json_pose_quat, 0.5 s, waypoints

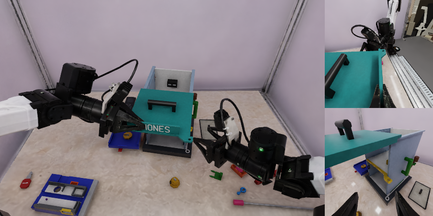R 238 -115 204, 75 64 -18, 64 -77 -2, 59. L 202 64 291, -18 -95 -26, -98 19 -1, 5. Camera -174 19 664, 76 -2 -65, -2 -100 0
{"right": {"position": [0.238, -0.115, 0.204], "rotation": [0.226, -0.723, -0.258, -0.600], "gripper": 0.059}, "left": {"position": [0.202, 0.064, 0.291], "rotation": [0.466, 0.502, -0.613, 0.393], "gripper": 0.005}}

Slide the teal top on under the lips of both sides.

{"right": {"position": [0.239, -0.116, 0.204], "rotation": [0.226, -0.723, -0.258, -0.599], "gripper": 0.060}, "left": {"position": [0.201, 0.063, 0.290], "rotation": [0.476, 0.505, -0.613, 0.378], "gripper": 0.000}}
